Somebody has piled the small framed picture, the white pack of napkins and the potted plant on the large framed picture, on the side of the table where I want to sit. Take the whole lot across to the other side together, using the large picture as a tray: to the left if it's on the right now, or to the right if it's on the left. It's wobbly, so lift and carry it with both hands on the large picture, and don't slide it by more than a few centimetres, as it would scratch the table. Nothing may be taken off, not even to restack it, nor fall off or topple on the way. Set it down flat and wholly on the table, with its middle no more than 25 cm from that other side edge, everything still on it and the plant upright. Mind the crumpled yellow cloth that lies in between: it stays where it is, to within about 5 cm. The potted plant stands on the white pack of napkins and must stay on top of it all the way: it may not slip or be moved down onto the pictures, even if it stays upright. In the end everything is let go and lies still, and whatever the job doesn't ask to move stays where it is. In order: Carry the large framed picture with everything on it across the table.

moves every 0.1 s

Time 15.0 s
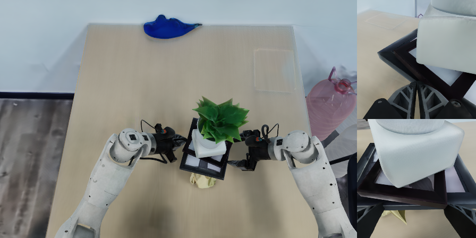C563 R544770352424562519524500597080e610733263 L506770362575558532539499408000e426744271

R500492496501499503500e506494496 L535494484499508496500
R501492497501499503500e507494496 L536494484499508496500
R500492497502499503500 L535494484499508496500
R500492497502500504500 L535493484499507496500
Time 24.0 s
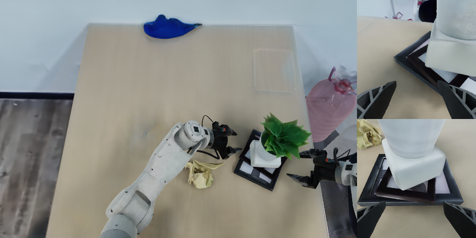C563 R605786345430562536545499589080e622719253 L557788369579560516520500402059e464739293

R511467493e513473490 L491462507501500499520
R509472494 L492466507501500499506
R509476495 L494471506
R505482497 L496479505
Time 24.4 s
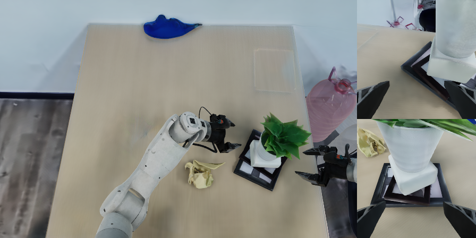C563 R608773343430562536545499589080e626710250 L553775370579559516520500402079e459738294

R503487497 L497483504
R501494498 L498490502
R500498498 L499494502
L500497501
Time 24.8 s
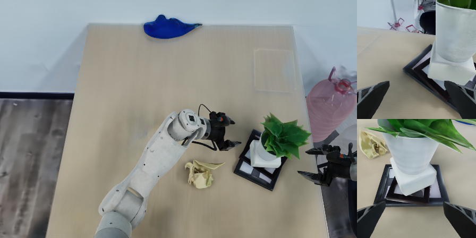C563 R609771342430563535545499589080e627708249 L553772371579559516520500402079e459737295

L500498501
L500498501
L500498501
hold
hold
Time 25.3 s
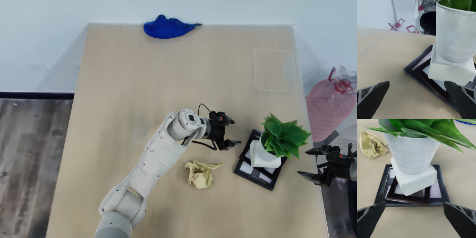C563 R609771342430563535545500589080e627708249 L553772371579559516520500402079e459737295

hold
hold
hold
hold
